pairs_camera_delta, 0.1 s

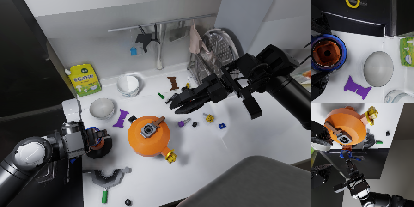R 65 19 564, -84 46 28, -48 -38 -79, 40. L -264 136 719, -15 12 98, 96 -24 17, 76. Camera 766, 0 -56 -83

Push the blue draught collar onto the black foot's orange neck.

R: position x=+0 y=+0 z=+0 rotation rx=+0.0 ry=+0.1 rz=+0.0 grip=+1 | L: position x=+1 y=+3 z=+4 rotation rx=+0.5 ry=-0.6 rz=-0.7 grip=-42
